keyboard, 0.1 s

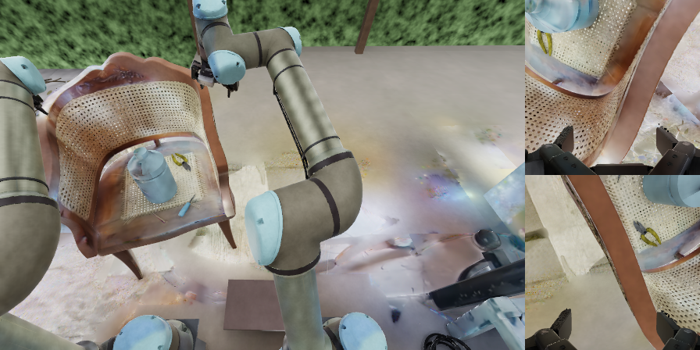R -160 433 748, -15 90 40, -97 -22 13, 88. L -703 439 586, -9 90 43, -70 24 -67, 88. Camera 930, 0 76 65, 100 0 0

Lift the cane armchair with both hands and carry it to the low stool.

R> a9 f5 w8 L> a6 f5 w4 q1
